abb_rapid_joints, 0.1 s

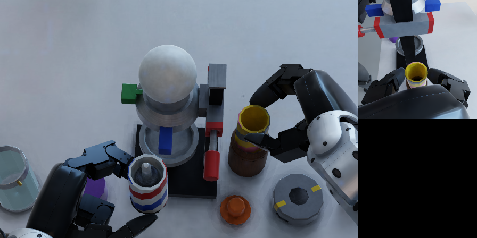R joints -54 -39 58 28 39 31 -16, 395 -86 110, 10 76 -65, 99 -14 -2, 36, tips -15 53 128, -16 98 125, -50 35 57. L joints 0 2 -5 -24 16 35 -20, 276 36 158, 11 -98 -16, 99 11 -1, 34, tips 7 59 126, 9 102 133, 44 38 56. Camera 4 -1 863, 46 1 -89, 2 -100 0
T_ROB_R: MoveAbsJ [-54.1,-39.3,57.9,27.5,38.9,31.3,-15.6], vmax, fine, tool0;
T_ROB_R: g_MoveTo 35.9;
T_ROB_R: Set_thumb [-14.9,53.3,127.6];
T_ROB_R: Set_index [-15.8,98.0,124.8];
T_ROB_R: Set_middle [-50.3,35.5,56.8];
T_ROB_L: MoveAbsJ [-0.3,1.7,-5.1,-24.5,16.4,34.9,-20.3], vmax, fine, tool0;
T_ROB_L: g_MoveTo 34.2;
T_ROB_L: Set_thumb [6.7,58.8,126.2];
T_ROB_L: Set_index [9.0,101.8,133.1];
T_ROB_L: Set_middle [43.9,37.8,56.1];

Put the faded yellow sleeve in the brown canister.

T_ROB_R: MoveAbsJ [-53.0,-38.1,58.1,29.8,38.3,29.3,-15.5], vmax, fine, tool0;
T_ROB_R: g_MoveTo 0.0;
T_ROB_R: Set_index [-15.9,98.3,124.8];
T_ROB_L: g_MoveTo 0.0;
T_ROB_L: Set_thumb [6.8,58.6,126.2];
T_ROB_L: Set_index [9.1,102.2,133.2];
